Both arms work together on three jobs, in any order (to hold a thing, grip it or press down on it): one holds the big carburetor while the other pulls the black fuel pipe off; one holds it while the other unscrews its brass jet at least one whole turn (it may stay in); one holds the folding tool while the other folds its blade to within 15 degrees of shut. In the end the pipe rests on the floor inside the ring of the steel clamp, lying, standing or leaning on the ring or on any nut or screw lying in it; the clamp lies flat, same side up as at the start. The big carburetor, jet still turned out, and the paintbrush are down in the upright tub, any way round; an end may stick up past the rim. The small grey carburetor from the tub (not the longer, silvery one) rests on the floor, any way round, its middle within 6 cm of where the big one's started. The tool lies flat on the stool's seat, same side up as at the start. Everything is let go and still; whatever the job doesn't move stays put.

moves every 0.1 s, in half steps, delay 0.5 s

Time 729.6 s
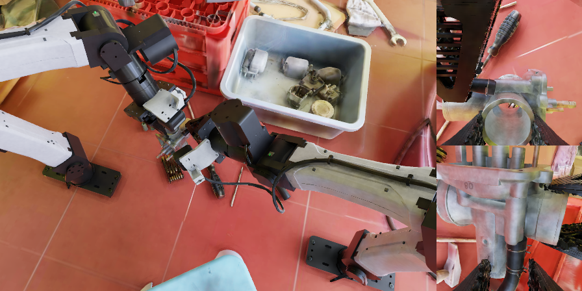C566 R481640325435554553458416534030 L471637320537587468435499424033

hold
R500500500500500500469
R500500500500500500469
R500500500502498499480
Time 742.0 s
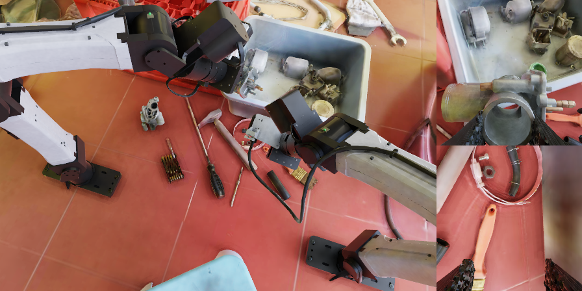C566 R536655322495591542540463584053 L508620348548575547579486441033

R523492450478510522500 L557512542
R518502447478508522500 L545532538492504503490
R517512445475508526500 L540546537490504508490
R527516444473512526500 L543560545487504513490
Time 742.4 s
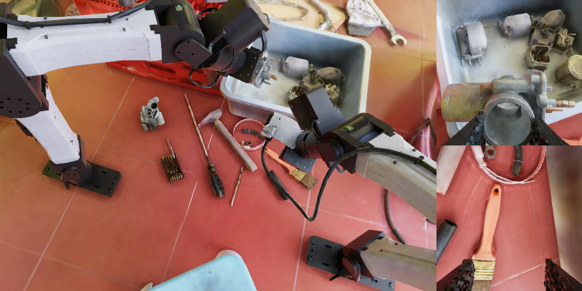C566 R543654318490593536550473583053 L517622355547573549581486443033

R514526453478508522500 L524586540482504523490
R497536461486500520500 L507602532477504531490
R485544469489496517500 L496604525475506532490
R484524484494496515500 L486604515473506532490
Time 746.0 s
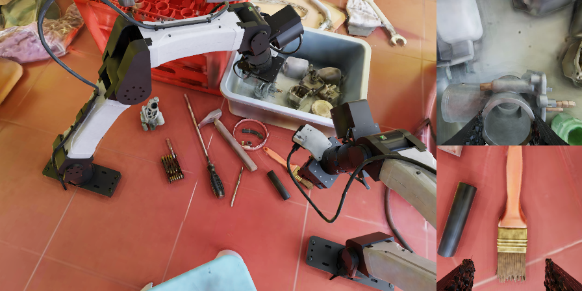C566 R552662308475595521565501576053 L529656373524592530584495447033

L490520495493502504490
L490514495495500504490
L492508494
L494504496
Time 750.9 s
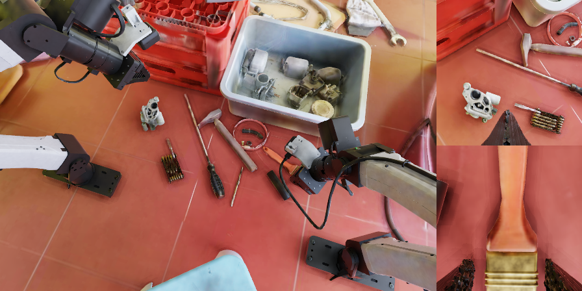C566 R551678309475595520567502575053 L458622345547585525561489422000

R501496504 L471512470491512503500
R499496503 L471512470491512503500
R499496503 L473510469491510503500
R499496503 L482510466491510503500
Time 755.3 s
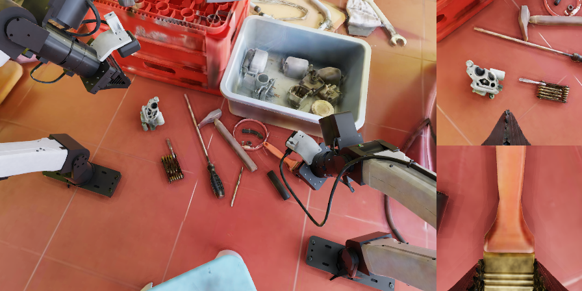C566 R551672312475594525567499574034 L448623342546587516552488416000

R515426501480526496490
R517466524478540497490
R521508542473552496490
R521518554478558499490
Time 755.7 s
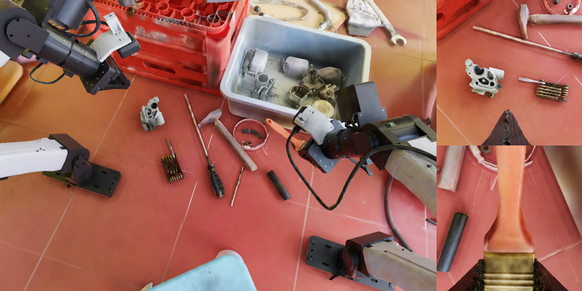C566 R549649316473592529567496574034 L448624341546587516552488416000

R518512566487560498490
R517508574493560498490
R518504583496562499490
R515504588498562501490
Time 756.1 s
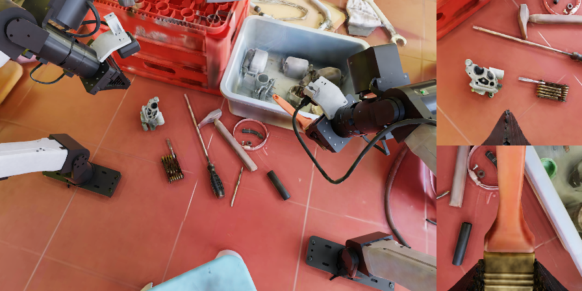C566 R550634321476592530574498567034 L448624341546587516552488416000

R515504592500562500490
R515504592502562499490
R517506592502562499490
R516508590501562497490
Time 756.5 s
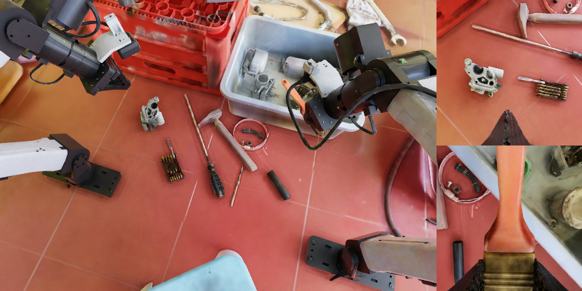C566 R551636331485595528589501545034 L448624341546587515552487416000

R517512587499562498490
R518518583497562497490
R519546561492554496490
R521572543490548497490
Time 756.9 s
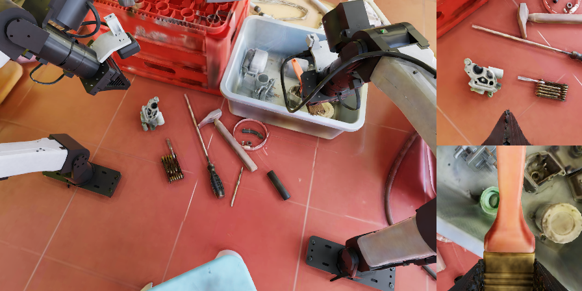C566 R552636345493595531598501519034 L448624341546587515552487416000

R521580524490538495490
R517580518494526496490
R514576516499518496490
R511576509499512496490
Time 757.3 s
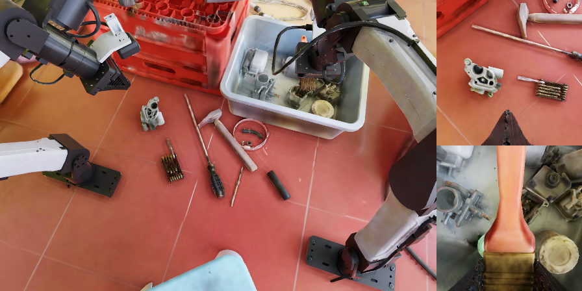C566 R552636361501594535600503492034 L448624341546587515552487416000

R511574509498508494490
R511562509498506494490
R511556507498506494490
R510552503498506494490
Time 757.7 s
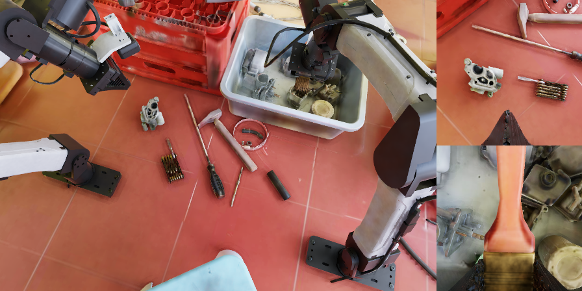C566 R553645365506595531597502476034 L448624341546587515552487416000

R511552501496504495490
R510554499496504495490
R510552499494504496490
R509552497494504496490
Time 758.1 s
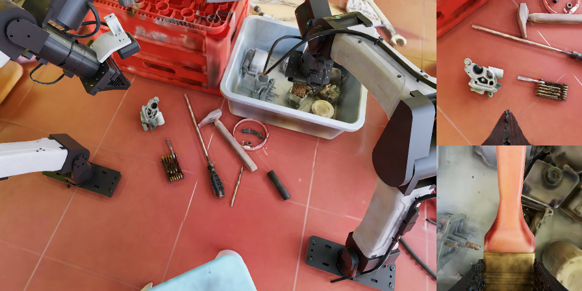C566 R553651366507595531596502474034 L448624341546587515552487416000

R509550497494504496490
R511546494494504496490
R511542494494504496490
R511538494494504496490
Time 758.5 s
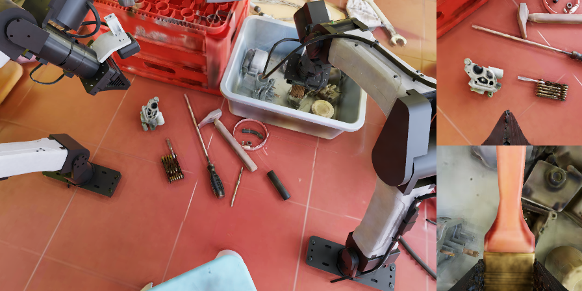C566 R553654366507594532596502473034 L448624341546587515552487416000

R511536494494504496490
R510534492494504496490
R510536492492504494490
R512536492492504494490
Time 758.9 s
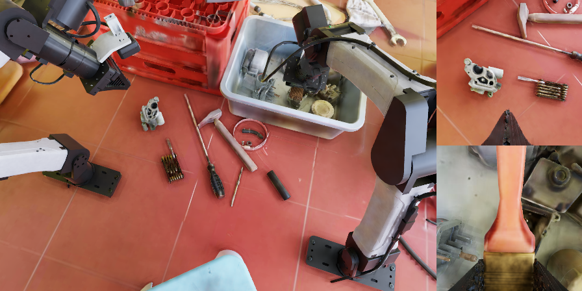C566 R553656366507594532596502473034 L448624341546587515552487416000

R512534492492504494490
R510532492494504494490
R510532492494504496490
R510532492494504496490
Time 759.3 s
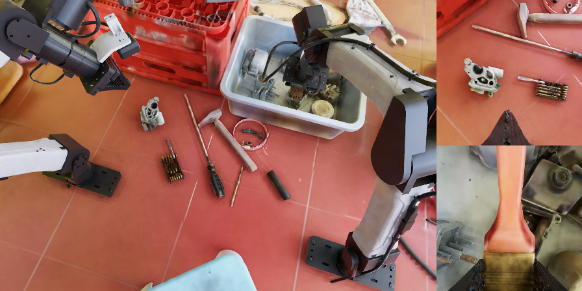C566 R553657367507594533596502473034 L448624341546587515552487416000

R512532492494504496490
R512532492494502494490
R511532490492502494490
R510530492494502494490
R510530492494502494490
R512530492494502494490
R512530492494504494490
R510530492494502494490
R510530492494502494490
R512530492492502496490
R512530492494502496490
R510530492494502494490
R510530492492502494490
R510530492494502496490
R512530492494502496490
R510530492492502494490
R511544490492502494490
R513558489492502494490
R515570488494502496490
R515576488494502496490
R513562494494502496490
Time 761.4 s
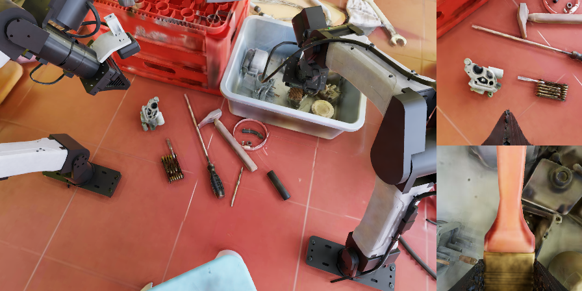C566 R553657367507594533596502473034 L448624341546587515552487416000

R512544498496502495490
R510532499
R511530496496502495490
R513530494494502496516
R512532492494502496516
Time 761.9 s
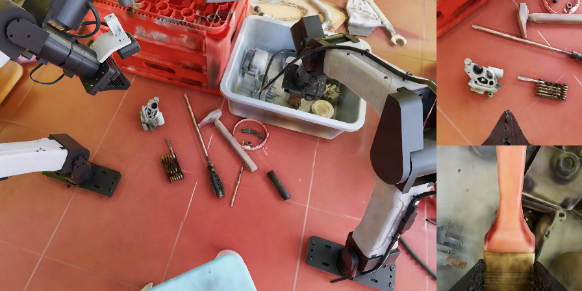C566 R554663365507595531596502473034 L448624341546587515552487416000

R512532492494502496515
R514532491494502496500
R513532489492502496500
R513532489492502494500
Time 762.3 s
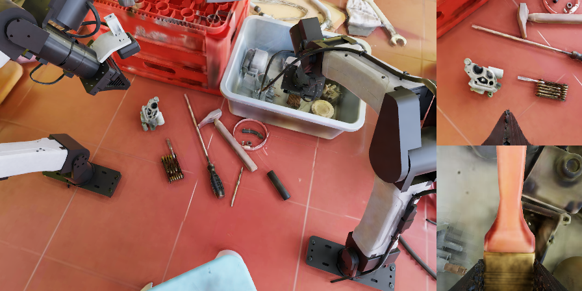C566 R554664366507594532596502473034 L448624341546587515552487416000

R513532489492502494500
R513532489492502494500
R512506485492502494500
R511480483492502494500
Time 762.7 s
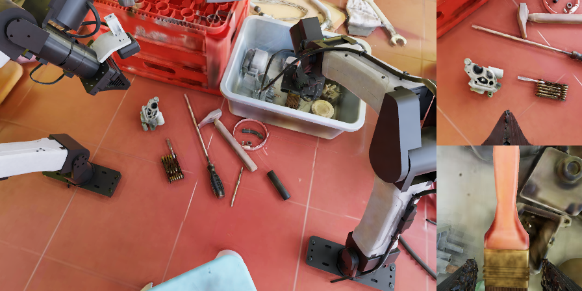C566 R554664367507594533596502473049 L448624341546587515552487416000

R509434478492502496500
R507392477494502496500
R492374452496498495500
R478370423496494495500
R468402399496490495500
R456436395494486496500
R456466397494486496500
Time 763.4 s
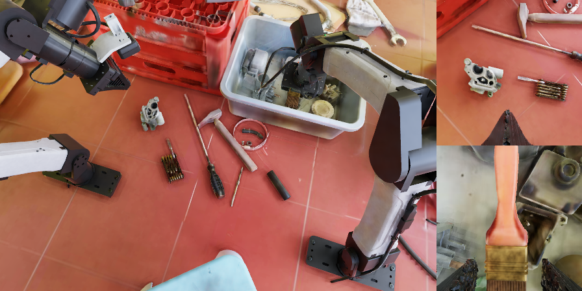C566 R553660367507594532596502473049 L448624341546587515552487416000

R479494420490492495500
R477500426492492494500
R472498423496492495500
R457494411498488494500
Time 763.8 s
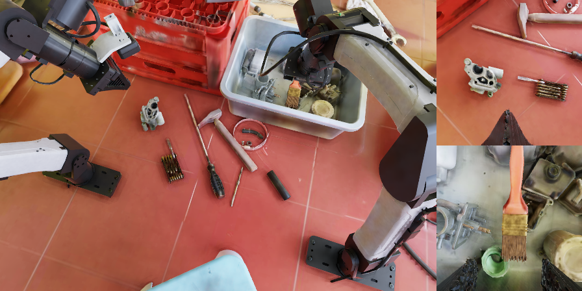C566 R549641360506593535597503477049 L448624341546587515552487416000

R468488431499490496500
R467492441501492497519
R463504441499492496519
R451512432498490494510
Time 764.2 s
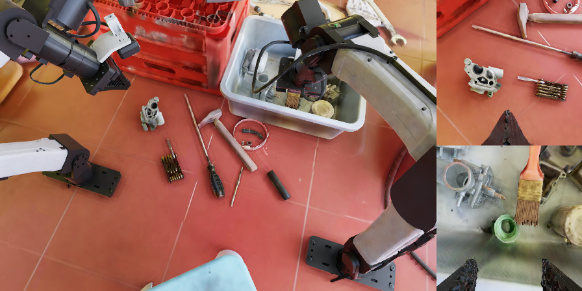C566 R542639350504594534599502484049 L448624341546587515552487416000

R461504448501492496500
R462506456503494497500
R457508460503494497500
R443512456506492498500
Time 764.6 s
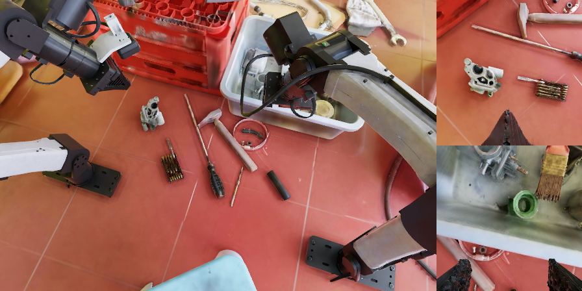C566 R534638340501594535600502492063 L448624341546587515552487416000

R452508466506492498500
R454514469504494499500
R450520473504494499500
R436526467505492496500
